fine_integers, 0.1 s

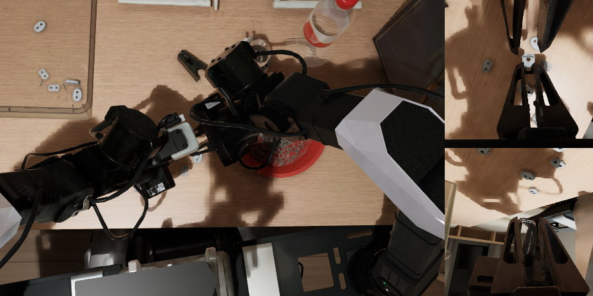R 238 -43 87, -15 64 -75, -91 -38 -14, 17. L 229 -14 85, 17 -56 -81, -96 -29 1, 8. Camera 149 -19 850, 10 -9 -99, -14 -99 8
23780,-4288,8742,-21632,13572,6867,1670,22860,-1389,8488,21539,-15907,6972,826

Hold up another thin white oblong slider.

24054,-4542,9745,-22936,13186,6226,1626,23223,815,10527,21058,-16308,7036,340
